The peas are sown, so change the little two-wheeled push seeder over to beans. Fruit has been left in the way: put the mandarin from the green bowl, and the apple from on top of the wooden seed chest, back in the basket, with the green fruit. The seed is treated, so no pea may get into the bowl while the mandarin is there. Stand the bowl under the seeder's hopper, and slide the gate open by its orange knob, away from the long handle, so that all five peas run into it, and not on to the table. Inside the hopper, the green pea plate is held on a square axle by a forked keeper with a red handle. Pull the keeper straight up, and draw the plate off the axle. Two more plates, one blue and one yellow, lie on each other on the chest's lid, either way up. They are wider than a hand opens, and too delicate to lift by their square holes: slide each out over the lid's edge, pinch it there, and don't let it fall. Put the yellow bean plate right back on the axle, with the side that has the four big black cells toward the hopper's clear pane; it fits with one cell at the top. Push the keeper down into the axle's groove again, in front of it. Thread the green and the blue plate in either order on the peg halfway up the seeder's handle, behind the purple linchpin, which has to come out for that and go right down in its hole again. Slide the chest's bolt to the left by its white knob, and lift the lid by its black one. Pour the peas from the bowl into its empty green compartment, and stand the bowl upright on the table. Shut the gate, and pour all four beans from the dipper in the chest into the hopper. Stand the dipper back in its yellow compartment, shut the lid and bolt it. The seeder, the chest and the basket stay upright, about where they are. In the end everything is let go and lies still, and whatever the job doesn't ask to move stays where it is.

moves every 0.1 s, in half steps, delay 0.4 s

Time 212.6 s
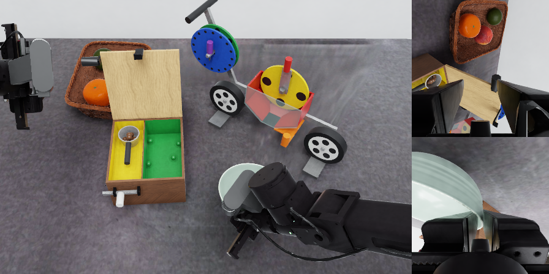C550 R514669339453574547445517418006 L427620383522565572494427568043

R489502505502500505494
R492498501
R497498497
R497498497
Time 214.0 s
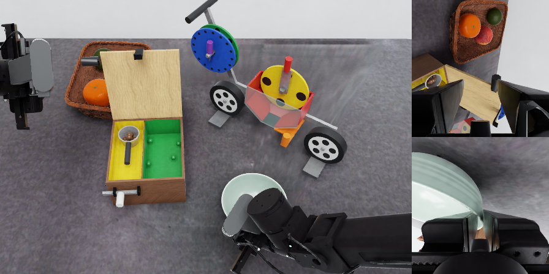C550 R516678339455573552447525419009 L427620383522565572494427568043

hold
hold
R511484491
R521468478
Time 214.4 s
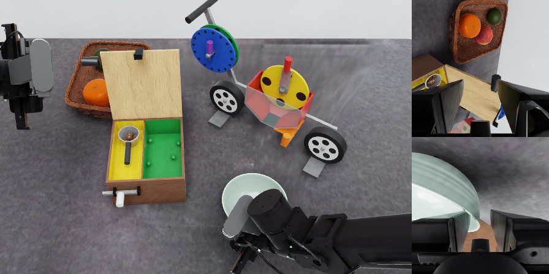C550 R516678338454573551448524418027 L427620383522565572494427568043

R526458475500502500500
R529460476497504499500
R528458503500520504513
R523456527502534510513
R529464559511556515507
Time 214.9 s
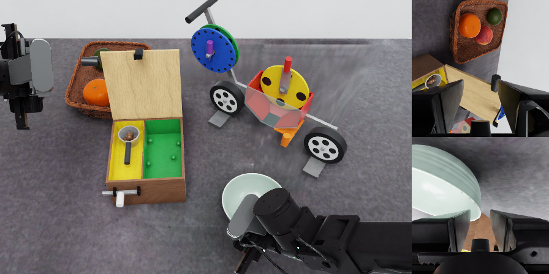C550 R517673336453571552448525418027 L427620383522565572494427568043

R535472579516572517500
R543482590521584517500
R544482594522588521500
R548486593523590523500
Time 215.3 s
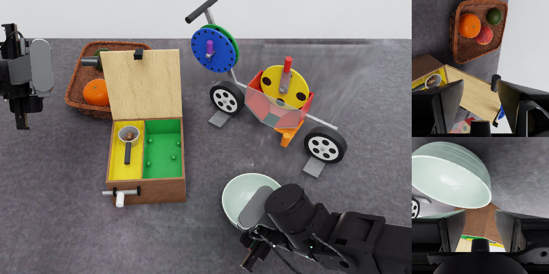C550 R521665338457569559437524426039 L427620383522565572494427568043

R549486590523588523500
R552486586521588523500
R553486584521588523500
R551488571516578521500
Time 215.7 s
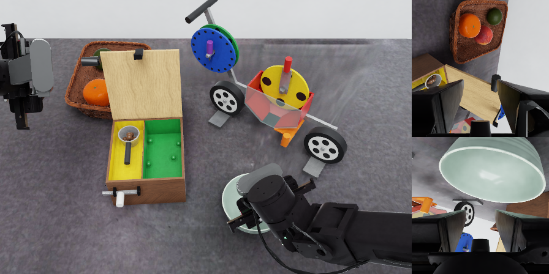C550 R528663353488558580408523469039 L427620383522565572494427568043

R551490556510568517500
R540492537508552512500
R532496523505538506500
R521500508503520501500
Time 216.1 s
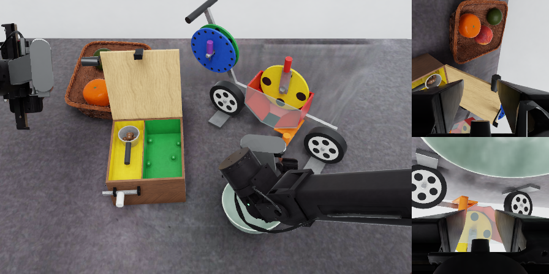C550 R536661370525549583403510523039 L427620383522565572494427568043

R515498500502510499500
R512500497
R507498497
R508498499
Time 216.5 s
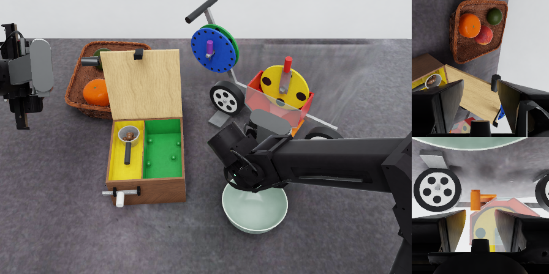C550 R541660377544550575414500551039 L427620383522565572494427568043

R508498499
R506500499
hold
hold
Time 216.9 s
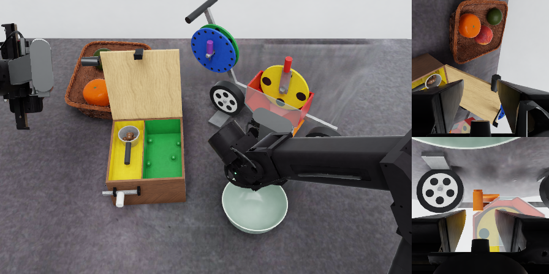C550 R542660377546550574415500553039 L427620383522565572494427568043

hold
hold
R507508510
R515516519
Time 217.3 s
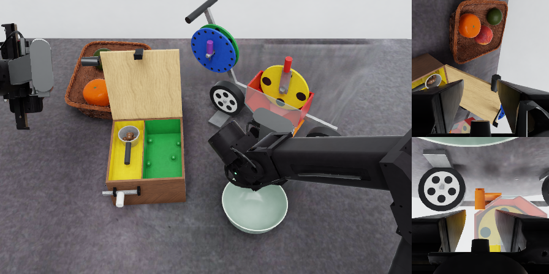C550 R542660377547549574416500553039 L427620383522565572494427568043

R517518528
R510518528
R508518527
R507516525
R501510517498496501460
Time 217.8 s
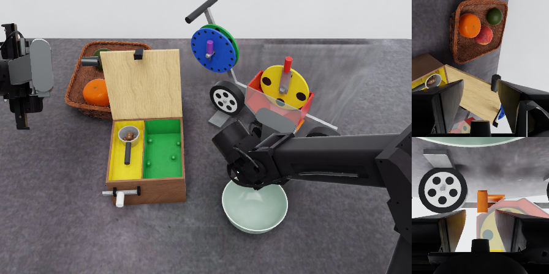C550 R545661379548548573416501555039 L427620383522565572494427568043

R496504506498496501460
R492502501499496503475
R499502498497498499485
R499502498497498499484
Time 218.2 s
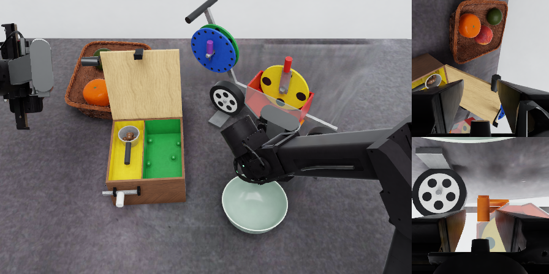C550 R548664384549548573416501555032 L427620383522565572494427568043

R499502498497498499484
R491502504
R481502511
R474502516
R474502516
R483502510
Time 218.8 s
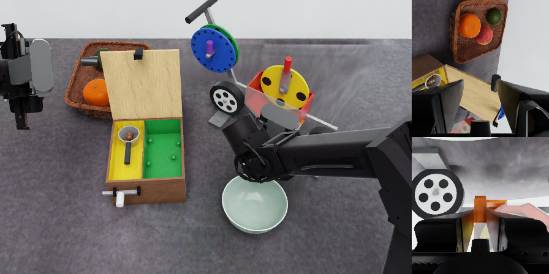C550 R547664385548548573416500554016 L427620383522565572494427568043

R484502509
R483502510
R483502510
R487502506
